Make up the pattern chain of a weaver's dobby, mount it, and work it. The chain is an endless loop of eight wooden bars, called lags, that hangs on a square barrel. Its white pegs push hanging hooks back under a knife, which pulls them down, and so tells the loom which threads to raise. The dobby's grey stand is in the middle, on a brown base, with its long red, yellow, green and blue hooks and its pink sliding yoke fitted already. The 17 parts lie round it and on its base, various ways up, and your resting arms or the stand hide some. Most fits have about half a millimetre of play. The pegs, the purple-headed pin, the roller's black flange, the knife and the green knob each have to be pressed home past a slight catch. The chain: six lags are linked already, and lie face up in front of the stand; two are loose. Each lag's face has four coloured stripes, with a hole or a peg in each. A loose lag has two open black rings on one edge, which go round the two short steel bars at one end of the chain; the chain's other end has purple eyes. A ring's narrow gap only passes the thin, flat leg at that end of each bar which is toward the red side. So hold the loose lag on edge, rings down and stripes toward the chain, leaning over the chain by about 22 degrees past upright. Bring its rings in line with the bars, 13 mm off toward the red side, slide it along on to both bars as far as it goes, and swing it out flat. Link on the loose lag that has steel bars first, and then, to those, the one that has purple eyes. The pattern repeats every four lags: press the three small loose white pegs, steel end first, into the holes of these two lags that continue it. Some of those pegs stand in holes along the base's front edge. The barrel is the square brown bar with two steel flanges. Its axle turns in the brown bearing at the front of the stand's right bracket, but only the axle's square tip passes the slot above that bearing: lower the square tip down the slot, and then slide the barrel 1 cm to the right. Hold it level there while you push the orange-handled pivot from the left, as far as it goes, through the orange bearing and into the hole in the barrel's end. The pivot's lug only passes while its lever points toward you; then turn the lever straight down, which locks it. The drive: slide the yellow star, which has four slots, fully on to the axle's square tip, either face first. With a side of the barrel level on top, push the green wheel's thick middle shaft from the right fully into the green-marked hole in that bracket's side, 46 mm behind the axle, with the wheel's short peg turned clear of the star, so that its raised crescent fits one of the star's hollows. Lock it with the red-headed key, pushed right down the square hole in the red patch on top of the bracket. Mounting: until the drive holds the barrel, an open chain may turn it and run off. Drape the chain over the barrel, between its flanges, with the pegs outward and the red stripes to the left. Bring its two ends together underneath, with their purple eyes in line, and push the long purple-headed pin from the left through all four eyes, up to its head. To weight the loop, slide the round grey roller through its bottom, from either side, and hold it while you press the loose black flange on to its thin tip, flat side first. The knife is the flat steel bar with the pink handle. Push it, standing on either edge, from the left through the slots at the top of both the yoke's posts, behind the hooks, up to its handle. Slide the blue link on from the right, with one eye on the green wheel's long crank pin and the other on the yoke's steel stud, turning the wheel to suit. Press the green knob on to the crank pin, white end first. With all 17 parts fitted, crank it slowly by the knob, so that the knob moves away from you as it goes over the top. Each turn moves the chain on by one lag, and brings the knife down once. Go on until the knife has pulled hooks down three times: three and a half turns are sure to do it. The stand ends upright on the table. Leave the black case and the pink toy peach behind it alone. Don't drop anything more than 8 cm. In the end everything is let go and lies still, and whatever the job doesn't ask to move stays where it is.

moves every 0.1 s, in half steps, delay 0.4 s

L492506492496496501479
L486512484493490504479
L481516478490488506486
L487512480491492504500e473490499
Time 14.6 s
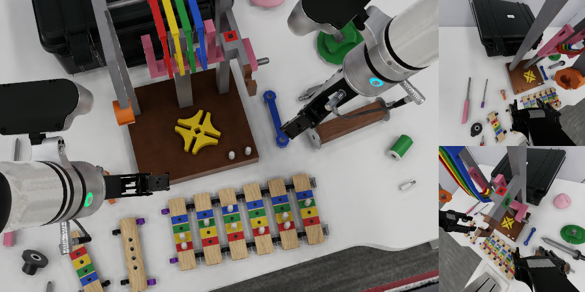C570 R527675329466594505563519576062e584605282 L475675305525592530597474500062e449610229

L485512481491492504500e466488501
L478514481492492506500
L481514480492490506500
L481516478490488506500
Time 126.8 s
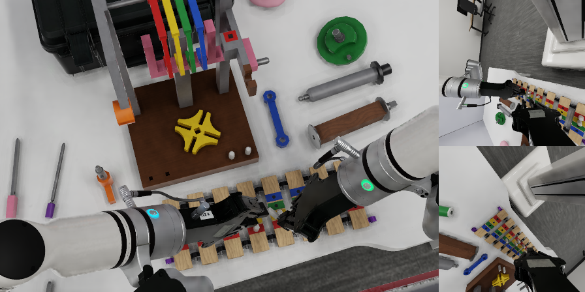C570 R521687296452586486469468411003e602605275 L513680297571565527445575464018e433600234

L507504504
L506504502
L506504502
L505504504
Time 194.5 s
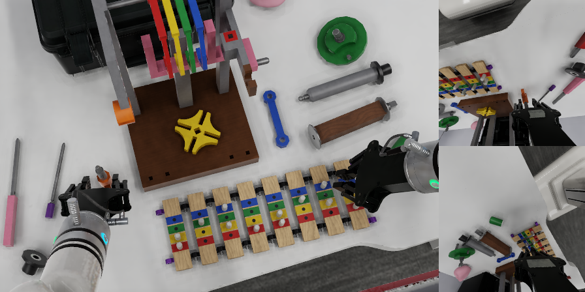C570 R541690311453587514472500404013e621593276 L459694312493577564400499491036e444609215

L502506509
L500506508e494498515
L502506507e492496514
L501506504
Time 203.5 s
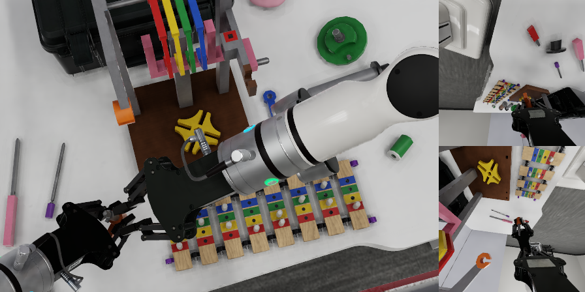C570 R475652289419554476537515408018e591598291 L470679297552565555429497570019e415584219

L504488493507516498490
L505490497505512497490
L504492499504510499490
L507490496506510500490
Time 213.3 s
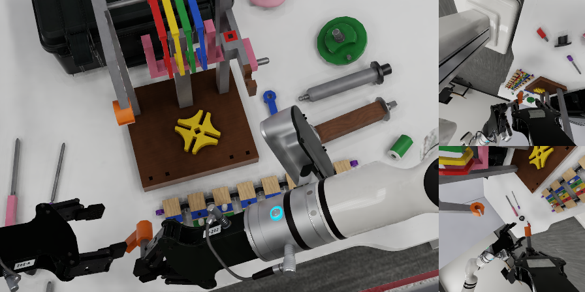C570 R480656275415549481553574459007e601601283 L470662288576558529445532578054e411572231

R515518506533486509494 L512496501468486495500
R513522514529488506494 L508496500469486498500
R511520511524490505494 L505496504473488499500
R506512508517492505494 L503498503482490499500e503504503
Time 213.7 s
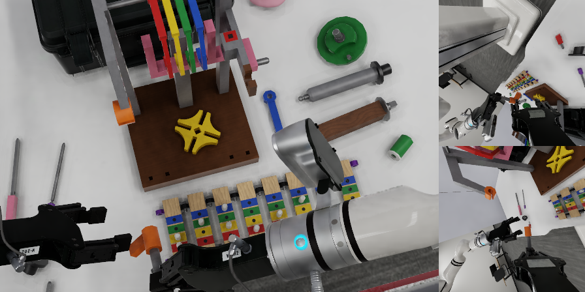C570 R484657272414547483550585484007e606601279 L471662289575561524439552560054e411570235

R507512506515494504494e500514469 L505498504482492499500e502510499
R505512505517492505494 L507500498482492499500
R505514504517492505494 L506500500484492498500
R503508503513496504494 L504500499488494499500
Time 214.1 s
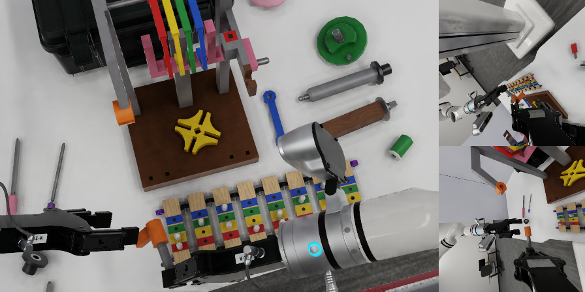C570 R486660274413547485546588508007e607603276 L472661289575564519435564541054e412568239

R503508503512496503494 L504500501487494501500
R503508505513494504494 L506498502485494500500
R503508505512496503494 L506498502487494501500e502506501
R503508503510496503494 L504500501490494499500e502510494
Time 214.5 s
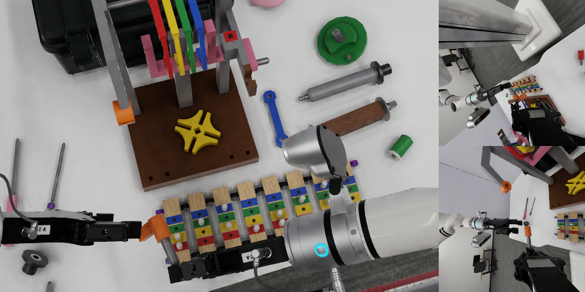C570 R488663276412546486543588521007e607605271 L473661289574565516434569529054e412568240

R503508503510496503494 L505500497490496499500
R501506502508496502494 L503500497492496500500
R500504500506496502494 L502500501492496500500
R501504502508496502494 L502500499489494501500
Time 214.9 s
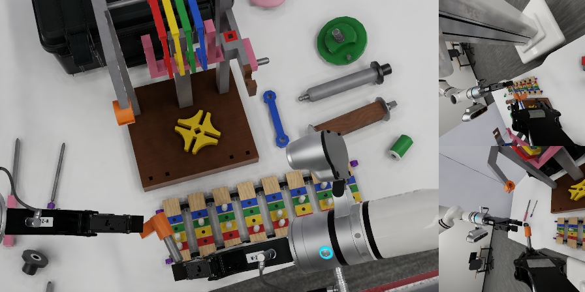C570 R489665277412545487540586531007e607606268 L474661290574566513432571518054e413568241

R501504502508496502494 L504500501489496501500
R502504501506498502494 L504498501492496500500e502508499
R500504500508498502494 L502498501492494500500e501510496
R502504501508498502494 L503500497490496499500
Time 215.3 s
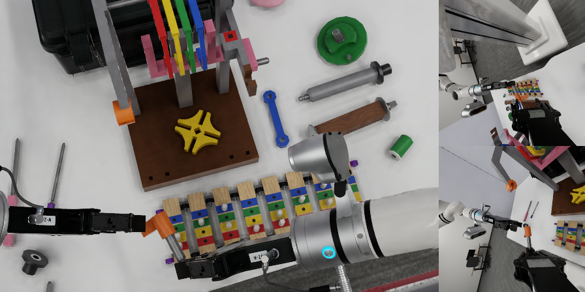C570 R489666278411545487537585537007e606607266 L474661289574567512432573511054e413568241

R499502502504498501494 L504500499492498500500
L506500502487494501500
L506500500481490501500
L506498502479488500500
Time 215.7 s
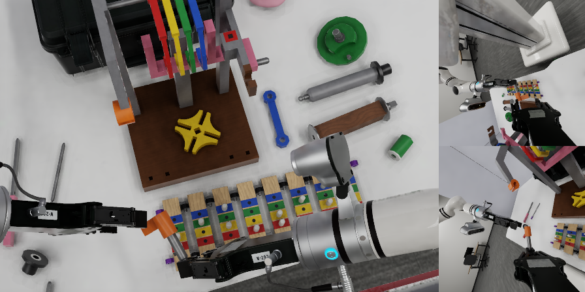C570 R490667278411544488536583543007e606607265 L475660290573567510432573503054e413568242

L506498502479488500500
L508498500477488500500e509508511
L506500500485494500500e505512504
hold
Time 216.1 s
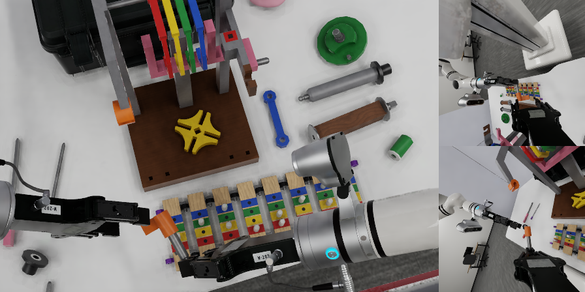C570 R490667279411544488535583543007e606607265 L475660290573568507432573491054e414568245

hold
hold
hold
L506506500
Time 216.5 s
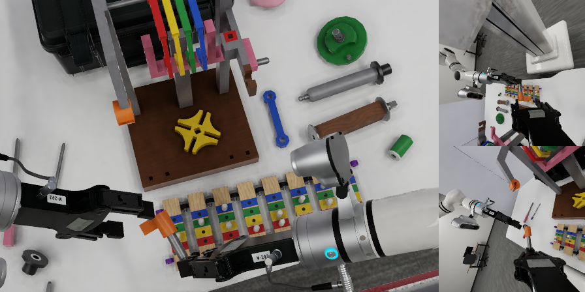C570 R490667279411544488535583544007e605607265 L476660290572569504433571478054e415568246

L512510501
L514512502
L512512501
L510512501
L511510499
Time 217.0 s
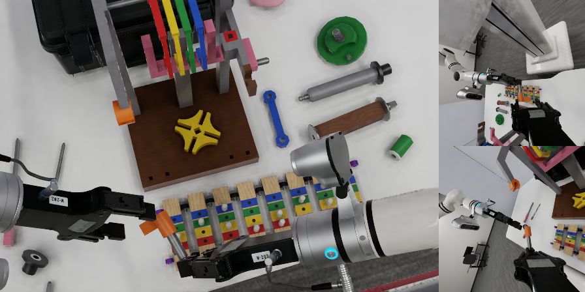C570 R490667279411544488535583544007e605607265 L477660290572569503433571477054e416569247

L508508500
L508508500
L508508500
L506508500e505514497
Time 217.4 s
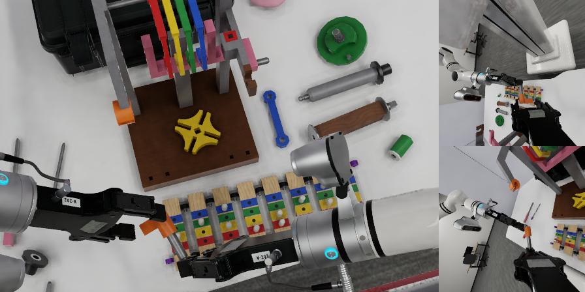C570 R490667279411544488535583544007e605607265 L480662290572569503433571477054e417571247

L504506501e503514497
L504506499
L506504500
L506504502
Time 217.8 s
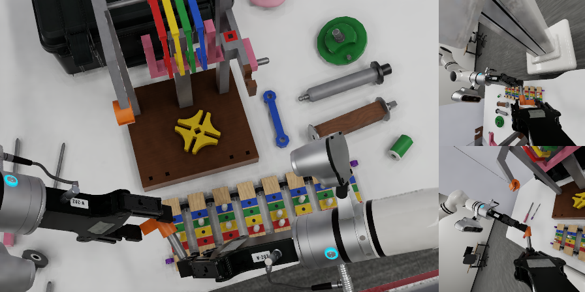C570 R490667279411544488535583544007e605607265 L481664290572569503433571477054e417572248

L504504501
L504504501
L504506501
L504506501
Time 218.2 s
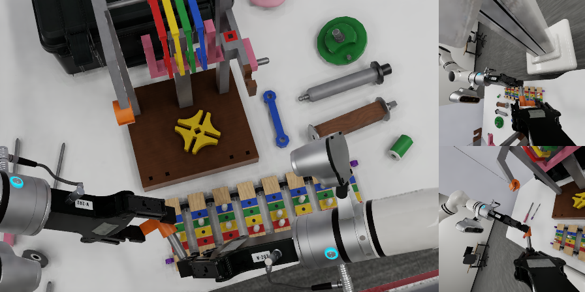C570 R490667279411544488535583544007e605607265 L482665290572569503433571477054e418574247

L504506501
L504506501
L504506501
L504506501
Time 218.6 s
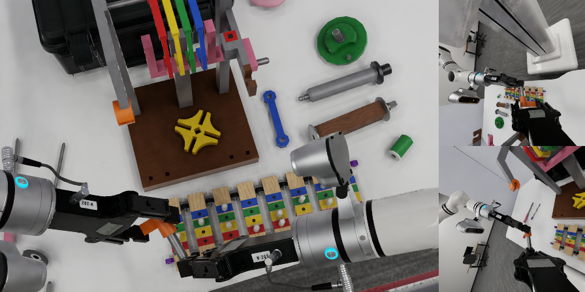C570 R490667279411544488535583544007e605607265 L483665290573569503433571477054e418574247

L502504501
hold
hold
hold
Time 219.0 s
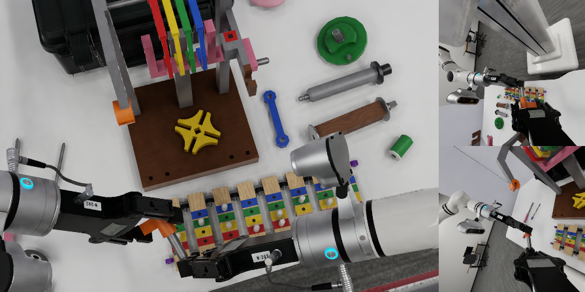C570 R490667279411544488535583544007e605607265 L484666290573569503433571477054e419575248

hold
L500502500500502500475
L500500500500502500475
L500500500500502500483
L500500500500500500487
L500500500500500500487
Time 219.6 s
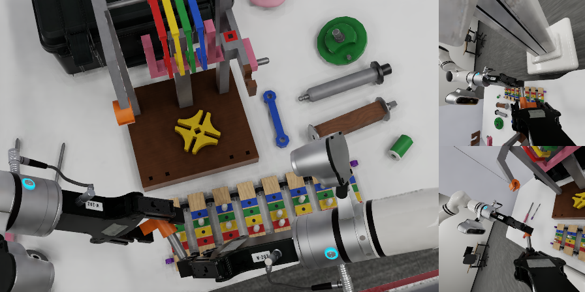C570 R490667279411544488535583544007e605607265 L484667290572569503433571477050e419575248

L500500500500500500487
hold
hold
hold
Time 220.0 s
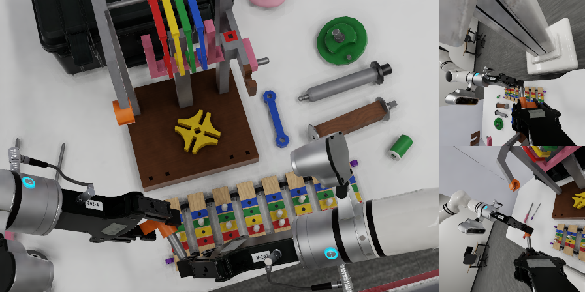C570 R490667279411544488535583544007e605607265 L484667291572569503433571478043e419575248

hold
R502500501500500500514
R502500501500500500510
R500500500500500500508
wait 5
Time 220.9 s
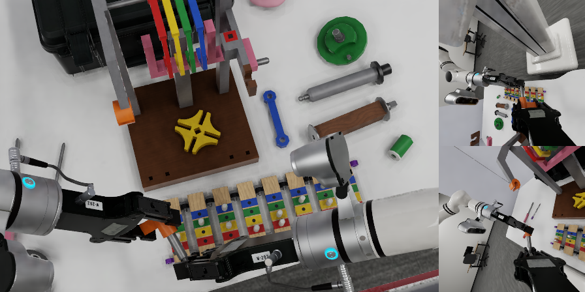C570 R490667278411544488535583544016e606607265 L484667290572569503433571478043e419575248

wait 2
R510498501
R516494502
R520492504
R518492503
R516494500
R516496500
R510496501
R510496501
